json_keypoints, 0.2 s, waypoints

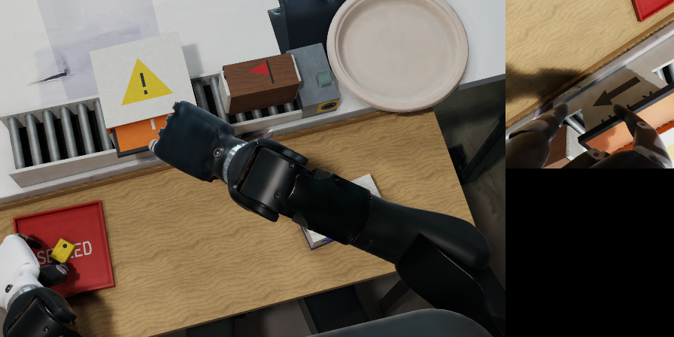R 481 108 122, 23 8 -97, 44 88 18, 43, tips -15 79 179, -17 140 189, -23 86 125, -40 84 125, -57 84 117. L 415 324 -22, 31 -40 -86, 75 66 -4, 40, tips 21 92 170, 22 154 175, 26 105 118, 46 107 114, 62 108 107. Camera 123 74 1121, 31 -5 -95, -17 -99 0
{"right": {"points": [453.7, 98.6, 238.2, 467.3, 80.8, 116.2, 495.2, 136.1, 127.5], "thumb": [-15.4, 79.0, 178.7], "index": [-16.8, 139.8, 188.7], "middle": [-22.5, 86.5, 124.8], "ring": [-39.6, 83.6, 124.8], "little": [-57.4, 84.0, 116.7]}, "left": {"points": [377.9, 372.7, 81.6, 437.6, 343.9, -22.7, 393.0, 304.4, -20.3], "thumb": [21.3, 91.9, 169.8], "index": [22.1, 154.3, 175.1], "middle": [25.9, 104.8, 118.4], "ring": [46.4, 106.9, 113.9], "little": [61.7, 108.2, 107.4]}}

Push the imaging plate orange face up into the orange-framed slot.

{"right": {"points": [459.4, 100.2, 239.1, 474.0, 83.2, 117.5, 500.5, 135.8, 128.0], "thumb": [-15.4, 78.9, 178.7], "index": [-16.8, 139.9, 188.7]}, "left": {"points": [378.0, 372.6, 81.7, 440.0, 345.8, -22.8, 390.8, 302.3, -20.2], "thumb": [21.3, 92.1, 169.8], "index": [22.1, 153.7, 175.1]}}
